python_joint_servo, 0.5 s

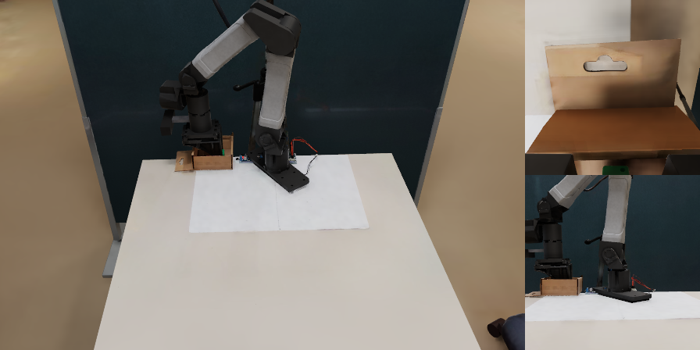R joints -50 83 41 -50 0 -14, 96 -130 22, -2 2 -100, -58 -81 0, 20. Camera 649 816 787, -47 -64 -61, -80 59 0
arm.servo_j([-0.864, 1.455, 0.722, -0.871, 0.003, -0.245])
arm.gripper.move(0.020)

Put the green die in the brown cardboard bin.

arm.servo_j([-0.866, 1.455, 0.722, -0.871, -0.002, -0.250])
arm.gripper.move(0.038)
